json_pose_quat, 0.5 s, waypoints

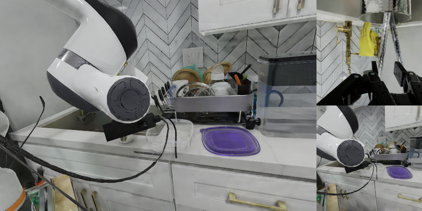R 364 59 413, 25 94 -23, -97 26 -1, 32. Camera 184 -480 557, 53 78 -33, 80 -59 -11
{"arm": {"position": [0.364, 0.059, 0.413], "rotation": [0.494, -0.479, 0.621, 0.377], "gripper": 0.032}}

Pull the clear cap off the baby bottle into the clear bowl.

{"arm": {"position": [0.380, 0.040, 0.460], "rotation": [0.489, -0.467, 0.636, 0.373], "gripper": 0.042}}
